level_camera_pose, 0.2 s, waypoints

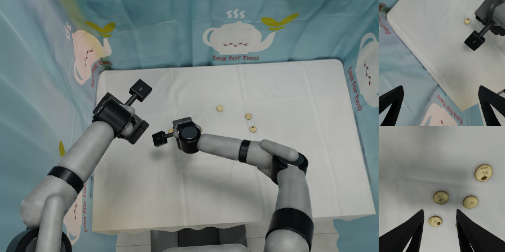R -32 1207 369, -1 100 1, -25 -1 97, 39. L -191 907 336, -3 96 29, 78 20 -59, 89. Camera 1258, -1 94 33, 100 2 0
R492802342499600501475499597039 L452727334497596529578520441089

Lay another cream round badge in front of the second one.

R497791340500600500477500597040
